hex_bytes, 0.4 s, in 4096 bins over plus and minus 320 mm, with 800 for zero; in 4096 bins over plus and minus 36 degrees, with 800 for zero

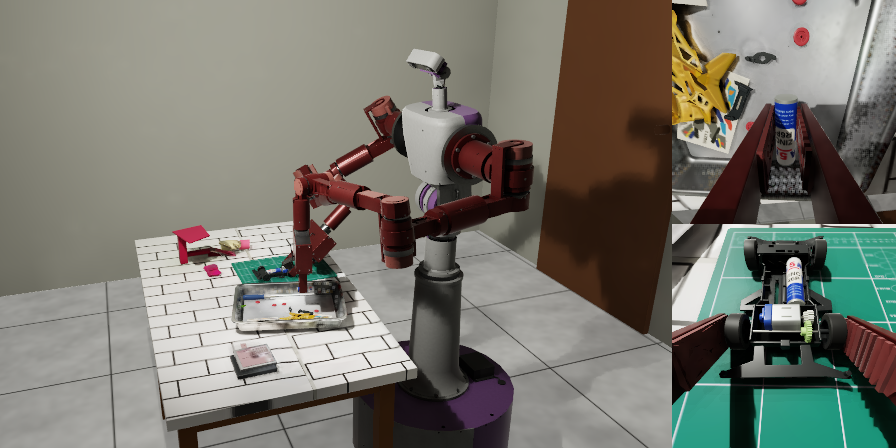R -146 823 1853, -68 69 -25, -34 0 94, 75. L -94 785 1627, 0 100 -1, -12 1 99, 13. Camera 847, 0 34 94, 100 0 0

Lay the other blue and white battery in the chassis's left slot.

80080080080080080041E8037FC78E800800800EC4
